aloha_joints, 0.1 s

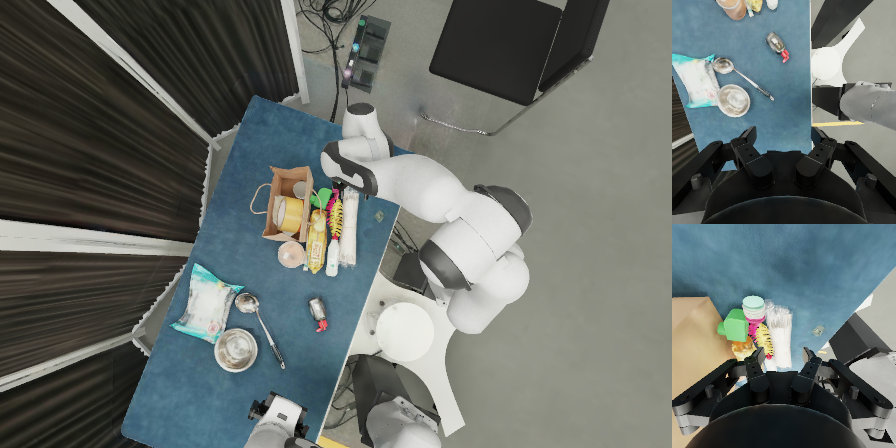R joints -7 14 -19 -134 29 117 -20, 393 -362 100, -20 51 -84, -95 -31 4, 62. L joints 0 -40 -1 -153 0 113 46, 332 245 309, -1 1 -100, -100 3 1, 85. Camera 362 -160 1422, 3 -7 -100, -91 -40 0
[0.004, -0.692, -0.017, -2.675, -0.006, 1.972, 0.802, 1.00, -0.130, 0.241, -0.331, -2.333, 0.505, 2.047, -0.345, 0.73]

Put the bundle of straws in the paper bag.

[0.004, -0.692, -0.017, -2.675, -0.006, 1.972, 0.802, 1.00, -0.137, 0.267, -0.326, -2.327, 0.524, 2.058, -0.423, 0.73]
